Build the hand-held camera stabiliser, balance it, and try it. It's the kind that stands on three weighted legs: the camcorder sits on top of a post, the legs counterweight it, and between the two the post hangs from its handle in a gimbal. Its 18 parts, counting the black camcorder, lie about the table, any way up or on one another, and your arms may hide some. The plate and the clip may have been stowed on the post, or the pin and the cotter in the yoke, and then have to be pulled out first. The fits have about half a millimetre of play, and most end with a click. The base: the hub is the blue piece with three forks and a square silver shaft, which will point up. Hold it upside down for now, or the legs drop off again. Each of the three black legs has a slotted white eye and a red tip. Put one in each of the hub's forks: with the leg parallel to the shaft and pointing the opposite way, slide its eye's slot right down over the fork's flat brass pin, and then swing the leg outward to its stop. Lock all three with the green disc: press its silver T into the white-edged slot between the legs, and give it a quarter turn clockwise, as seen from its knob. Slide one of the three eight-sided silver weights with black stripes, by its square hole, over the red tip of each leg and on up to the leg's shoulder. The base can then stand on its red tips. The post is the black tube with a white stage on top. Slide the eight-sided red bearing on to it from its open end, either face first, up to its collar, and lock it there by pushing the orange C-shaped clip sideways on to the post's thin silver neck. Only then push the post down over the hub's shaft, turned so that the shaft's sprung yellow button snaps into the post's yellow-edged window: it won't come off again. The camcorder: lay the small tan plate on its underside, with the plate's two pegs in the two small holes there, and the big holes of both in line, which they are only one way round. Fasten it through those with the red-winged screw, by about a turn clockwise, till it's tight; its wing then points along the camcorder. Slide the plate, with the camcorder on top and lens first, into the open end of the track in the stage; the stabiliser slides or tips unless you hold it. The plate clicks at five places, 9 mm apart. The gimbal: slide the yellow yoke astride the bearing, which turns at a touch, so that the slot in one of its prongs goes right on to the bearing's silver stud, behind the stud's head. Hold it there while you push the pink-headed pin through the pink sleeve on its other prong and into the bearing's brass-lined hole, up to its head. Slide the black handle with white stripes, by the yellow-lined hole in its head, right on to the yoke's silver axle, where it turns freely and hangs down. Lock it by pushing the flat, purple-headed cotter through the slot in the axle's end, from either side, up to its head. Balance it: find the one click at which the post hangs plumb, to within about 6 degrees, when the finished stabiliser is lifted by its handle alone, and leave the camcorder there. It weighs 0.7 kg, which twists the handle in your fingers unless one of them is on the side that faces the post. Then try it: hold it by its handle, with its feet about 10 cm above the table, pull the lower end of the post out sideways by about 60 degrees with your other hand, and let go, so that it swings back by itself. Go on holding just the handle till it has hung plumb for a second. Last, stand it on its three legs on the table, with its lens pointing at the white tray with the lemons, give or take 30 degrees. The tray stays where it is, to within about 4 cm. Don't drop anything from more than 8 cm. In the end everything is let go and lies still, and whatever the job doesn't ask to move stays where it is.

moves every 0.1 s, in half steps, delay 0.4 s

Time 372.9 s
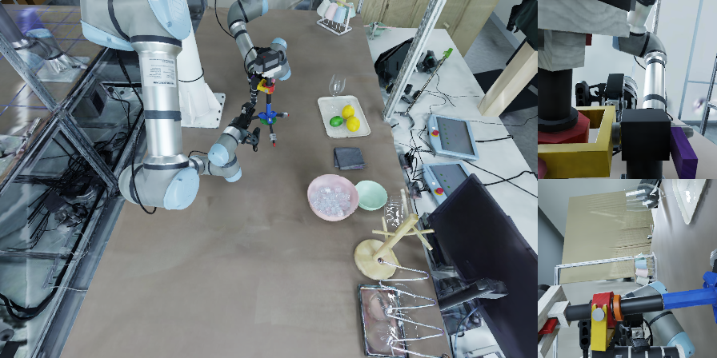C555 R485698489539501592488599504036 L485698510463518409407489535027

hold
hold
hold
hold
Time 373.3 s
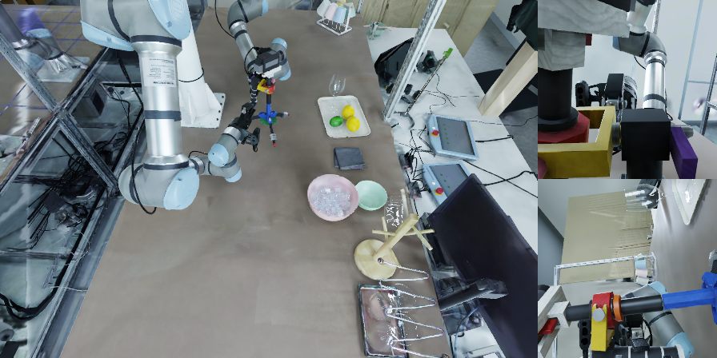C555 R485698488539501592488599504036 L485698510463518409407489535027

hold
hold
hold
hold
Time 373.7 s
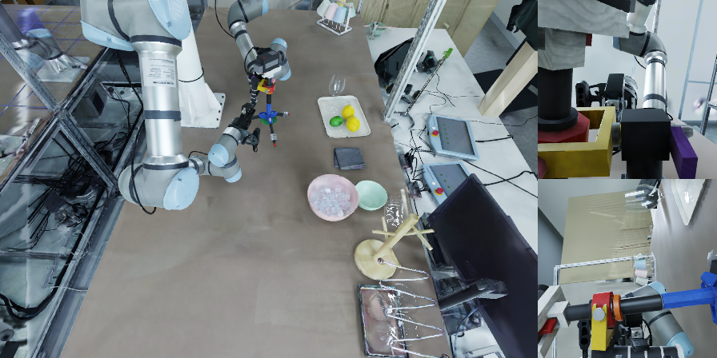C555 R485698488539501592488599504036 L485698510463518409407489535027

hold
R505476480497496482500 L498492500496500502490
R509454459494494466500 L498486498490502505490
R516426435486490437500 L498476496484504507490
R523406416481486415500 L498468496479506509490
R527404414477484395500 L498462496475506512490
R531406418474482383500 L498458496473508512490
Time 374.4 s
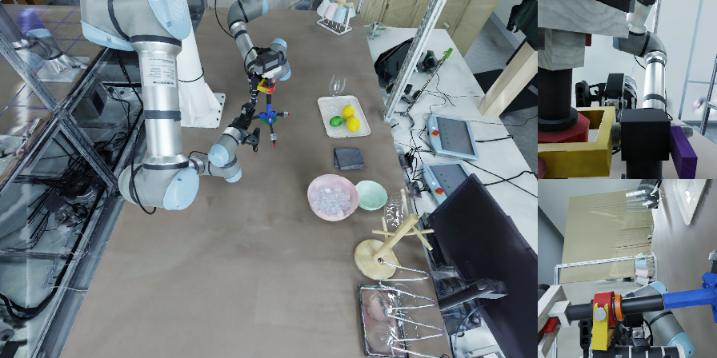C555 R485697487538500592491600503036 L485697510463517409407489535026

R532426436472480376500 L498456496473508514490
R535444452472480372500 L500454496471508514490
R539470477472480370500 L500454496471508514490
R540490497472480370500 L500454496471508514490
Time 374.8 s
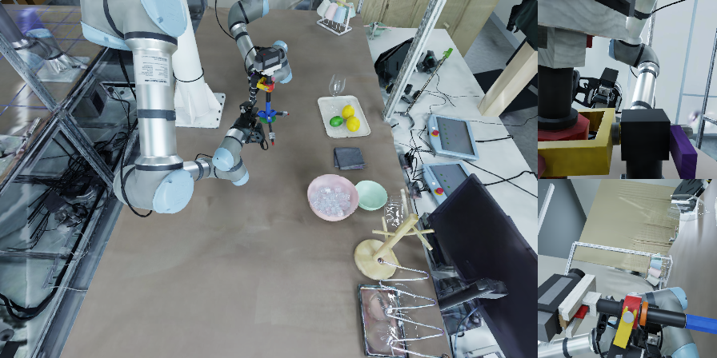C555 R488686478532495595527596496036 L484693509460508409409488539026

R543516521472480372500 L500454496471508514490
R545536541472480374500 L498454496473508514490
R542552557474482383500 L498458496475506512490
R538562568477482395500 L498462498477506512490
